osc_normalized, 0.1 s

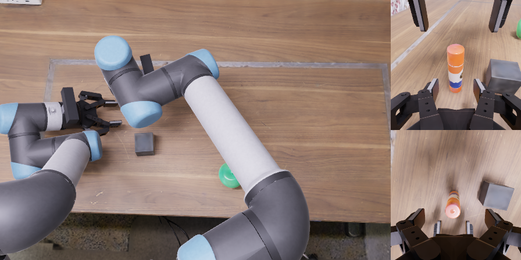R 582 227 138, 0 0 -100, -96 -28 0, 85. L 569 283 74, 24 -83 -50, -96 -28 0, 50. Camera 158 49 1246, 30 0 -95, 2 -100 0

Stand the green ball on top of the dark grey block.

[-0.030, -0.129, 0.003, 0.001, 0.000, 0.012, -1.00, 0.000, 0.000, 0.000, 0.000, 0.000, 0.000, -0.18]
